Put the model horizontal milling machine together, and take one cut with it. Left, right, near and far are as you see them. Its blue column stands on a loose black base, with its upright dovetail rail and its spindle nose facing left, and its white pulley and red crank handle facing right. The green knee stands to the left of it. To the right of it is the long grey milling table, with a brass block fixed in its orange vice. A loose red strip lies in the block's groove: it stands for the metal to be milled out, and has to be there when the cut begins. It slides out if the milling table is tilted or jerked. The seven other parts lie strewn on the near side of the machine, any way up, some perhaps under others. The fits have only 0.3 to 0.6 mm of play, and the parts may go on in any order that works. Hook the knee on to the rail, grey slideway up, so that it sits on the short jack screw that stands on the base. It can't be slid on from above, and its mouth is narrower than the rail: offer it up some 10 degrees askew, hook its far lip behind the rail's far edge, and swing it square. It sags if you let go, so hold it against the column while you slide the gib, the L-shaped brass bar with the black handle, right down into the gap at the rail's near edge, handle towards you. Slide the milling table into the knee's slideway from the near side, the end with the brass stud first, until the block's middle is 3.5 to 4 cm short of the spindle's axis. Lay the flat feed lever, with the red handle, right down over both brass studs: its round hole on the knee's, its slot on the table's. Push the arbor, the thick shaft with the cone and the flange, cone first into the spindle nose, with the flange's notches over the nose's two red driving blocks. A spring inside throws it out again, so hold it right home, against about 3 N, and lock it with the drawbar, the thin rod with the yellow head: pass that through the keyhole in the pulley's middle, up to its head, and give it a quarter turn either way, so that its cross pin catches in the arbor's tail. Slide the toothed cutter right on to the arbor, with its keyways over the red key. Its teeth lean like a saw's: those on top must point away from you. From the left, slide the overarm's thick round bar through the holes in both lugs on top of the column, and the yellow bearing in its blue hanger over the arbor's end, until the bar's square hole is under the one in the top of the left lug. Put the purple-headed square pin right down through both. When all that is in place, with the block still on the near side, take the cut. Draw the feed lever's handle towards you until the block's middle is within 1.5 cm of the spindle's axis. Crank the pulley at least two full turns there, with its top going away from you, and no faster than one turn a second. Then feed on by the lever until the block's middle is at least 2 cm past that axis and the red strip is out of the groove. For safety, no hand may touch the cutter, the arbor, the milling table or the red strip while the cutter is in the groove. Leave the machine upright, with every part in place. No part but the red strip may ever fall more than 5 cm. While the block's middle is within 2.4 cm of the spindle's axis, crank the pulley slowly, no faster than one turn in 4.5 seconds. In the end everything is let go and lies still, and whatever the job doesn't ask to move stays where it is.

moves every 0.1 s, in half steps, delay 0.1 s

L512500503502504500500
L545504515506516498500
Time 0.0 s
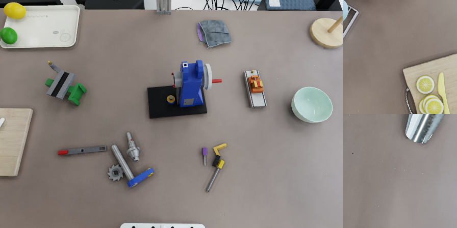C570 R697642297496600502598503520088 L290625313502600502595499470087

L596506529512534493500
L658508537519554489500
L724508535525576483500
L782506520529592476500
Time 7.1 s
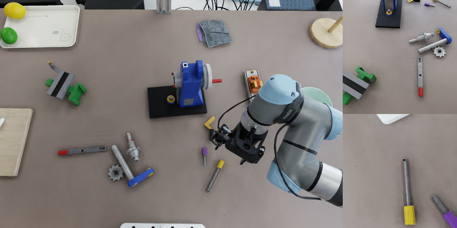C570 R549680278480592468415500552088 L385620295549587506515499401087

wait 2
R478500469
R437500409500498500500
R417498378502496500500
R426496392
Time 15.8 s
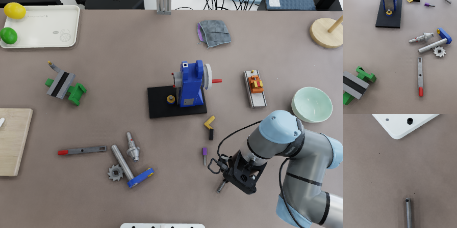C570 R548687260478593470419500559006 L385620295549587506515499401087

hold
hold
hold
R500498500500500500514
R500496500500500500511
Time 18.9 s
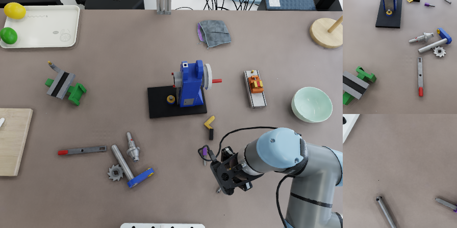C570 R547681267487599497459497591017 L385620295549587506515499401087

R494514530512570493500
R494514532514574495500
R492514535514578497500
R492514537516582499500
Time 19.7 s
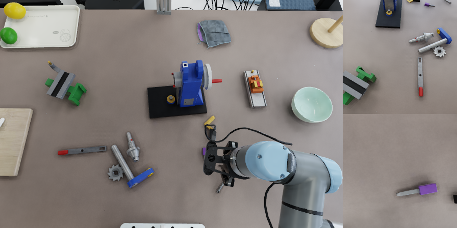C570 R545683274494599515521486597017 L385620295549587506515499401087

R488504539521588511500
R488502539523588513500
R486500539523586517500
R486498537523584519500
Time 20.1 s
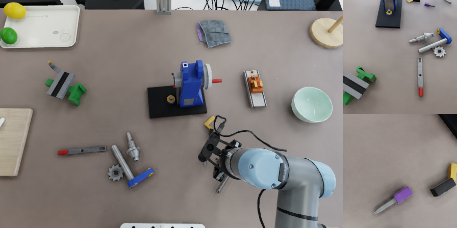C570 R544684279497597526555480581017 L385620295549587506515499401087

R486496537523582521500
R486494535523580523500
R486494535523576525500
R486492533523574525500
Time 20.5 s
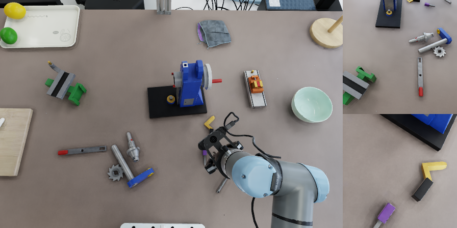C570 R542683283500593536581479555017 L385620295549587506515499401087

R486490531521570525500
R488490529521564525500
R487490525519560525500
R489490523519554525500
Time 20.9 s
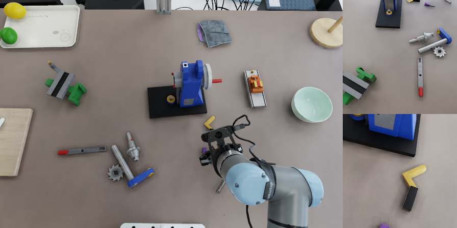C570 R540682287502590544595484527017 L385620295549587506515499401087

R489490521517548525500
R489490519515544523500
R491492517513538519500
R491492513511530517500
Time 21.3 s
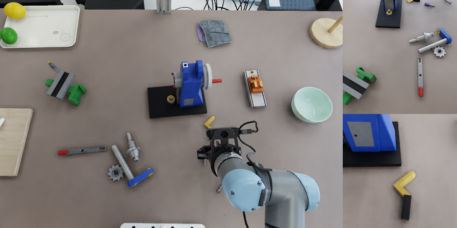C570 R539680290503586550600493505017 L385620295549587506515499401087

R495494510509524514500
R496496508507516510500
R496498504504510506500
R498500504502506502500
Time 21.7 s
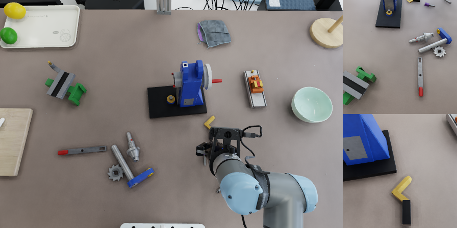C570 R538679291504584553600500493017 L385620295549587506515499401087

hold
hold
hold
hold
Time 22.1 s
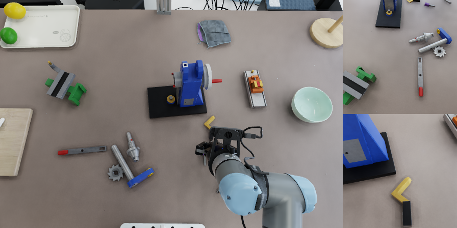C570 R538679291504584554600501491017 L385620295549587506515499401087

hold
hold
hold
R500500500500500500513
R500498500500500500513
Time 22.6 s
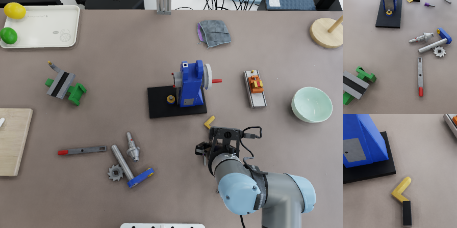C570 R538680291504584554600500491017 L385620295549587506515499401087

R500500500500500500513
R500500500500500500513
hold
hold
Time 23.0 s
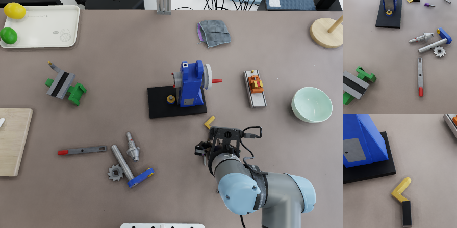C570 R538680291505584554600500491030 L385620295549587506515499401087

hold
R501510514508500500500
R502532540524502499500
R506550566542504496500
R506554568546506495500
R503542552536504496500
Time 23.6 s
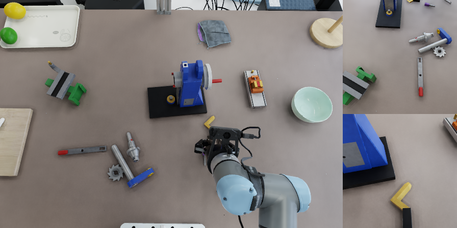C570 R539682296506579560600500491030 L385620295549587506515499401087

R502528532524502499500
R501514516514502499500
R500508506506500500500
R498504502
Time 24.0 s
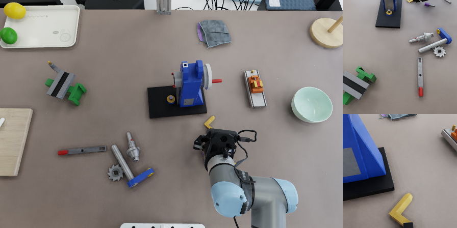C570 R539686301508571570599500489030 L385620295549587506515499401087

hold
hold
hold
hold
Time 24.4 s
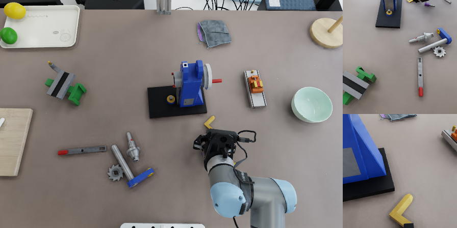C570 R539687301508571570599500489030 L385620295549587506515499401087

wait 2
R502500500500500500471
R502500500500500500471
R502500500500500500471
hold
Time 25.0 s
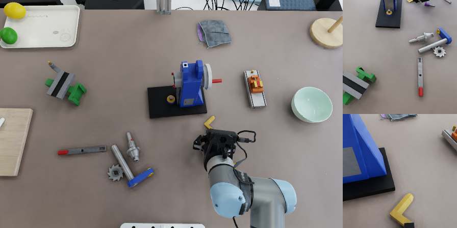C570 R539687301508571570599500489023 L385620295549587506515499401087

R500500500500500500484
R500500500500500500486
R500500500500500500486
R500482500500500500486
R500448500
R500432500
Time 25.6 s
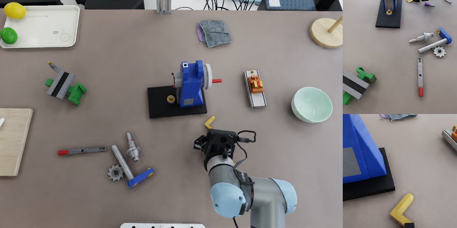C570 R539686301507571570599500489015 L385620295549587506515499401087

R500438502
R502454504
R502474504
R502486502
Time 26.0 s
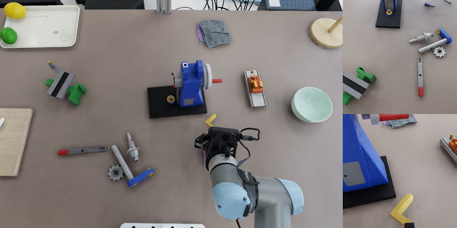C570 R539679301507571570599500490015 L385620295549587506515499401087

R502494502
R502496502
hold
hold
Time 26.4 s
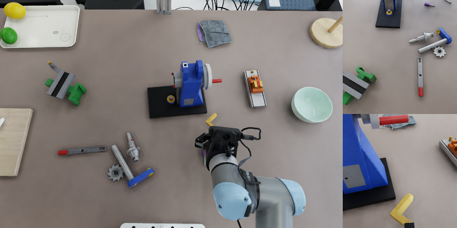C570 R539678301507571570599500489015 L385620295549587506515499401087

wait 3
R496502502500502504490
R488502507497508516490
R475502513494518536490
R459500518489528559490
R439494527483538581490
R424484532478546599490
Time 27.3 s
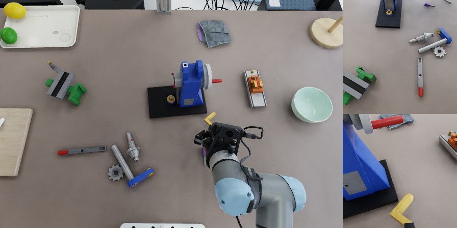C570 R537678302503573569598512483015 L385620295549587506515499401087

R410468537470550614490
R402452540465552624490
R400432540459550630490
R402414536453546631490
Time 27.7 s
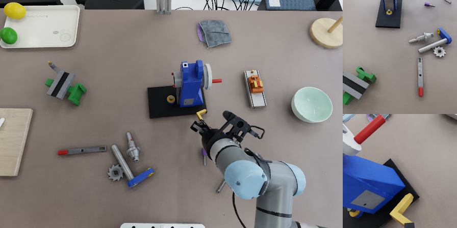C570 R527675307482576562578550461015 L385620295549587506515499401087

R410400531451540627490
R421390524449532619490
R435388516452524609490
R448394509455516593490
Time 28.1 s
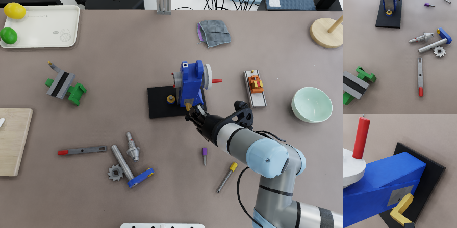C570 R516664311452570553535571439015 L385620295549587506515499401087

R462408504462510576490
R474430499471506554490
R484454499482504535490
R490474499489502521490
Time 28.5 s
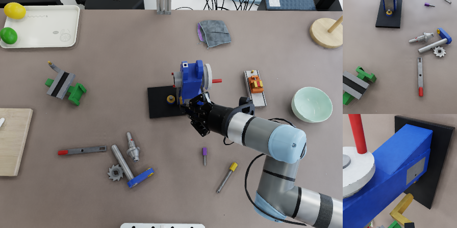C570 R511653312433559546508567426015 L385620295549587506515499401087

R494486498495500510490
R496494498
R498498498
hold
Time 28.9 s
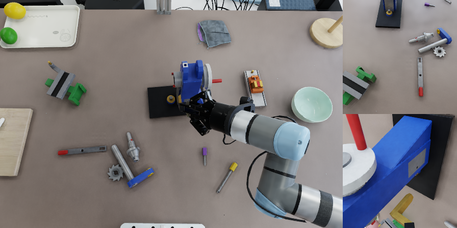C570 R510651312430556545503565424015 L385620295549587506515499401087

hold
hold
L500508508500502502500
L498528530500506504500
L493560560500510506500
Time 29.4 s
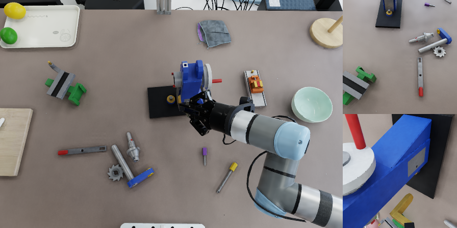C570 R510651311430556544503564424014 L385620296549587506514499401087

L491596597500518508500
L493628631500524508500
L497650658503530510500
L506664676503534510500
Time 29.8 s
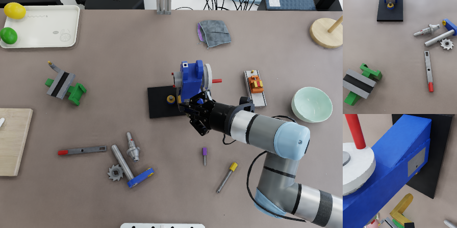C570 R510651311430556544503564424014 L384630306546588504508500400087

L516668681503538512500
L524662679501538512500
L533648666501538510500
L536630646500534508500
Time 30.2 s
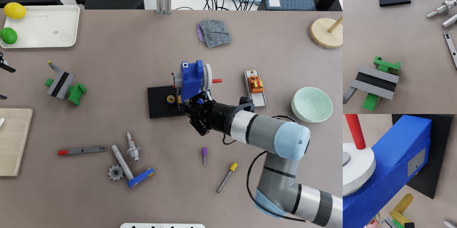C570 R510651311430556544503564424014 L385649327542591498493501400087

L535604618500528506500
L529576587500522504500
L521548555500514504500
L514528531500508502500
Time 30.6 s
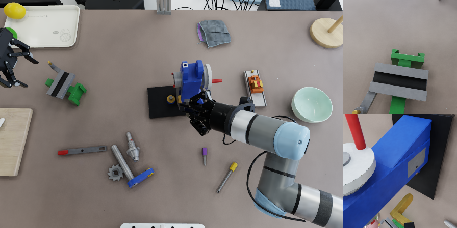C570 R510651312430556544503565424014 L389663343539592493481501402087

L507516516
L504508506
L502506502
hold
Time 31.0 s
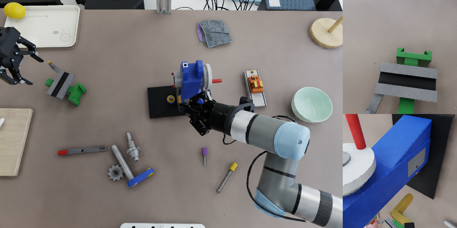C570 R510651312430556544503565424014 L390665346538592492479500402087

hold
hold
hold
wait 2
L500498500500500500460
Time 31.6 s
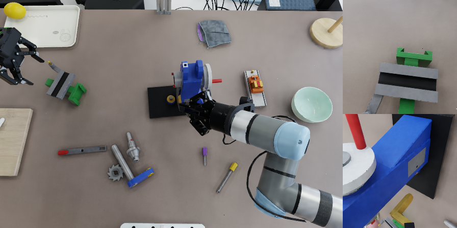C570 R510651312430556544503565424014 L390666346538592492478500402087

L500498500500500500460
L500498500500500500460
hold
L498498500500500500460
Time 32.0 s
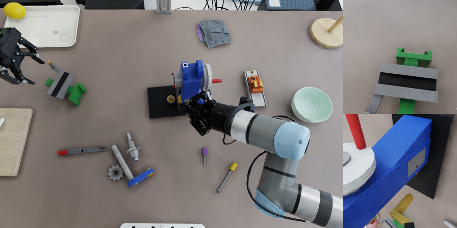C570 R510651312430556544503565424014 L390666346538592492478500402071

L498498500500500500474
L498500500500500500489
L498500500500500500490
L498500500500500500494
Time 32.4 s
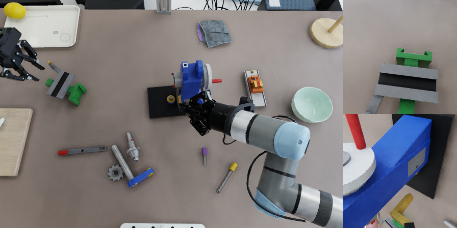C570 R510651311430556544503565424014 L390665345538592492478500402040

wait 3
L510532499500506500500
L530590490498520500500
L541620486498526500500
L541606484498524500500
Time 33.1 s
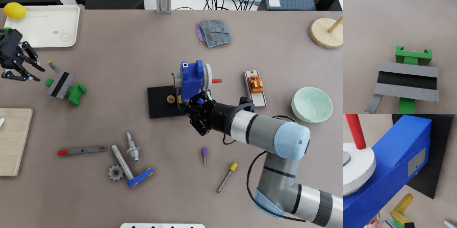C570 R510651311430556544503565424014 L391669345538592491476500403037

L531576486500518500500
L520546491500510500500
L514524495
L510512497
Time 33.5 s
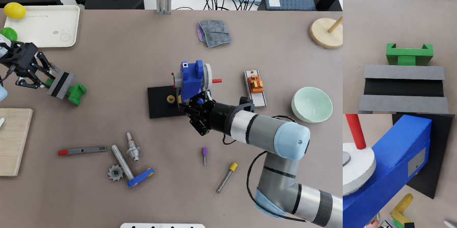C570 R510651311430556544503565424014 L394679344537592487468500405037

L508506498
L506504498
L504502498
hold
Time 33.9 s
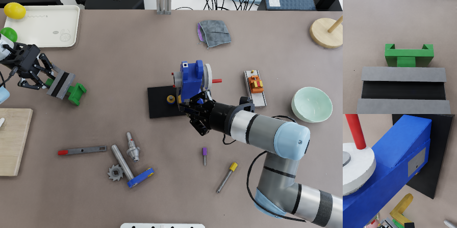C570 R510651311430556544503565424014 L395680344537592487467500405037

hold
hold
hold
L498498502500500500463
L498498502500500500463
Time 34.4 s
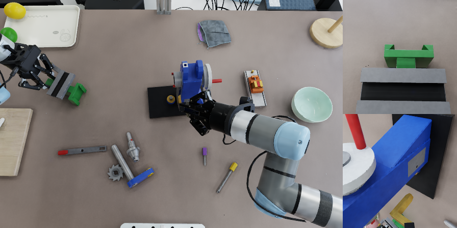C570 R510651311430556544503565424014 L395681343537592487467500406037

L498498502500500500463
hold
L498498500500500500471
L498498502500500500473
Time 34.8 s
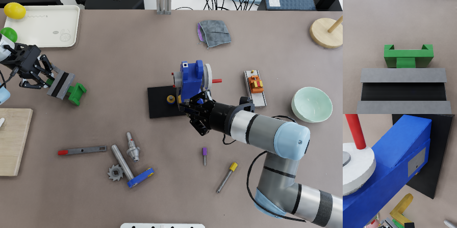C570 R510651311430556544503565424014 L395681343537592487467500406027

L498498502500500500473
L500498500500500500473
L500482500500494500490
L502450500500480500490
L500434500500474500490
L498442500500476500490
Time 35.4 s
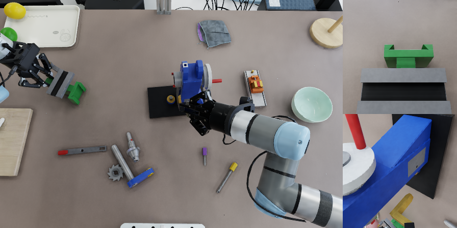C570 R510651311430556544503565424014 L395678344537592488470500405027

L498458498500484500490
L498476498500490500490
L500490498
L500496498
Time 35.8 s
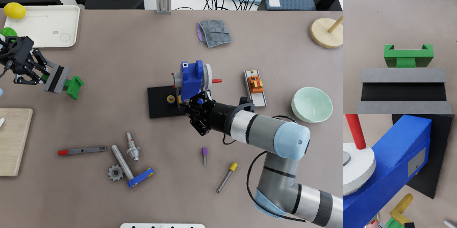C570 R510651311430556544503565424014 L395672344538592491477500403027

hold
hold
hold
hold
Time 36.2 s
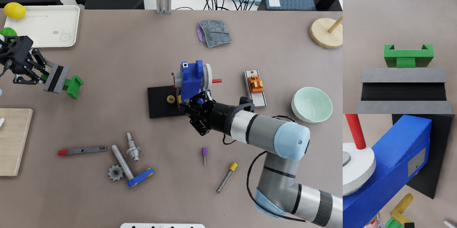C570 R510651311430556544503565424014 L395672344538592491478500402027

hold
L548504507
L673504514500494504490
L839500509500488506490
L817498504500490504490
L756494498500492502490
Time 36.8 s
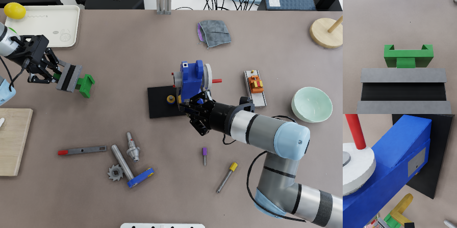C570 R510651311430556544503565424014 L412672345537593492481500402027

L825480470502488500490
L749482470500490500490
L699484473500492500490
L754470452500490498490
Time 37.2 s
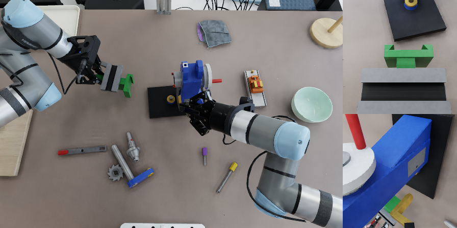C570 R510651311430556544503565424014 L446671344537593494485500401027

L743466444500490496490
L704470450500492496490
L644476462500494496490
L583486475
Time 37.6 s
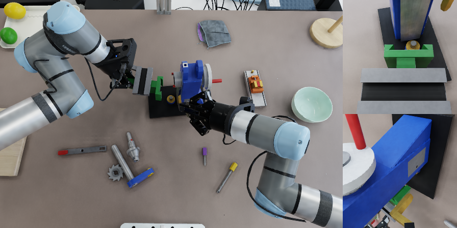C570 R510651311430556544503565424014 L473668339538593496489500401027

L543492486
L524496493
L514498495
L510498497
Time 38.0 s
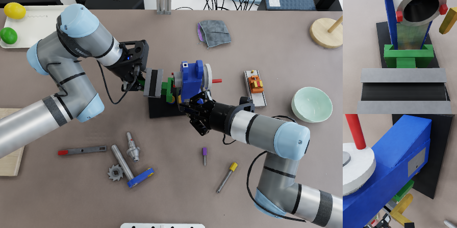C570 R510651311430556544503565424014 L480667337538592496491500400027

L504500498
hold
hold
L496502502
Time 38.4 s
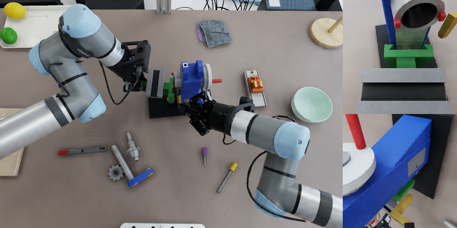C570 R510651311430556544503565424014 L481666336539592496490500400027

L496500502
L496500502
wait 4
L502506502
L512520503
L518526501
L520522501
L520516497
L514508495
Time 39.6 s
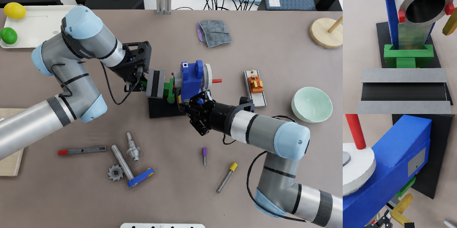C570 R510651311430556544503565424014 L481669337538592496491500400027

L512504495
L510502495
L508500496
L506500498
